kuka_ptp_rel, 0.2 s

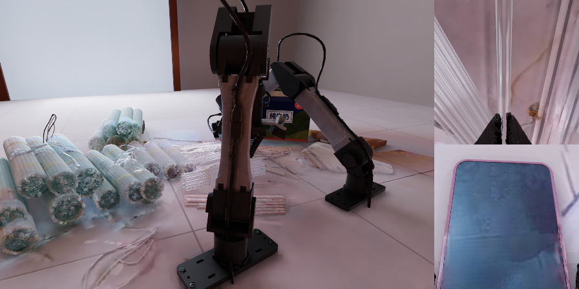R joints 7 139 104 -14 19 18, 610 -200 18, 65 -25 -72, -32 -95 4, 93. L joints -47 100 80 -74 0 73, 208 2 108, -4 4 -100, -86 51 6, 6. Camera -311 456 383, 78 -52 -34, -55 -83 0

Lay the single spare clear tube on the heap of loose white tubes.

R: PTP_REL {A1 -0.10, A2 0.85, A3 -0.74, A4 0.84, A5 -0.53, A6 -0.03}
R: GRIP(93.7)
L: GRIP(0.0)
